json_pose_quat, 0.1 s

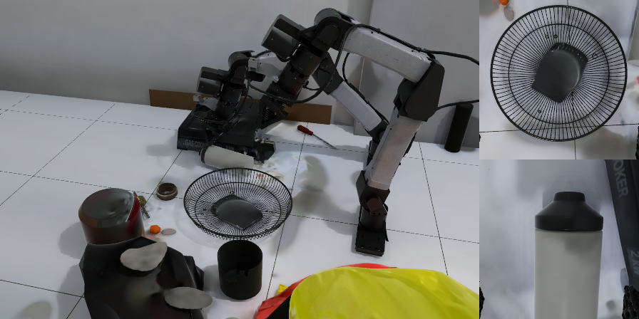R 489 18 117, 31 -3 -95, -20 -98 -4, 84. L 281 225 319, 50 -1 -87, 1 -100 2, 94. Camera 58 1126 775, 26 -81 -53, -95 -31 0
{"right": {"position": [0.489, 0.018, 0.117], "rotation": [0.003, -0.982, 0.103, -0.156], "gripper": 0.084}, "left": {"position": [0.281, 0.225, 0.319], "rotation": [0.008, 0.966, 0.006, 0.257], "gripper": 0.094}}

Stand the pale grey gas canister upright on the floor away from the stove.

{"right": {"position": [0.485, 0.015, 0.116], "rotation": [-0.012, -0.982, 0.105, -0.154], "gripper": 0.083}}
